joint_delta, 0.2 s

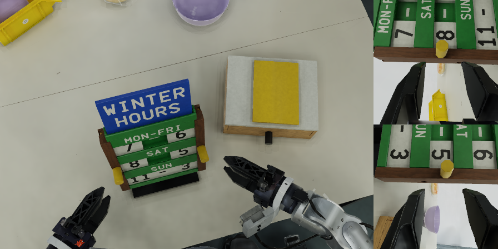R joints 19 -50 -11 -41 -29 -22 18, 233 -110 156, 70 69 -18, 22 3 98, 39. L joints 13 35 22 -35 22 -35 -37, 234 121 160, 68 -72 -15, -21 0 -98, 37. Camera 77 9 939, 30 -8 -95, -24 -97 0

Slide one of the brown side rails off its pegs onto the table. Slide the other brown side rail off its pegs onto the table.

R484510504512512478500501 L500500500500500500500501
